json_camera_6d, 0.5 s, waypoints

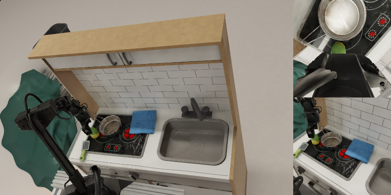R -232 117 1097, 33 64 70, 30 63 -72, 56. Camera 913, -32 -62 -72
{"arm": {"position": [-0.232, 0.117, 1.097], "rotation": [0.897, -0.443, -0.015, 0.299, 0.631, -0.716], "gripper": 0.056}}

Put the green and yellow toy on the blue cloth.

{"arm": {"position": [-0.221, 0.139, 1.130], "rotation": [0.895, -0.445, -0.020, 0.306, 0.648, -0.697], "gripper": 0.056}}
